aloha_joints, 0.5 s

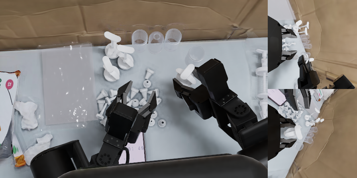R joints 29 -18 13 -133 0 50 13, 328 -129 122, 64 37 -67, 50 -87 0, 45. L joints 1 38 -65 -118 29 13 40, 300 -14 135, 79 -43 -44, -48 -88 0, 52. Camera 162 13 920, 18 -1 -98, -8 -100 0
[0.018, 0.656, -1.131, -2.057, 0.498, 0.223, 0.702, 0.48, 0.512, -0.313, 0.219, -2.317, -0.004, 0.870, 0.229, 0.42]

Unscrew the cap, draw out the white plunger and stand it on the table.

[0.098, 0.795, -1.072, -2.212, 0.553, 0.243, 0.752, 0.50, 0.404, -0.299, 0.317, -2.066, -0.036, 0.716, 0.145, 0.00]
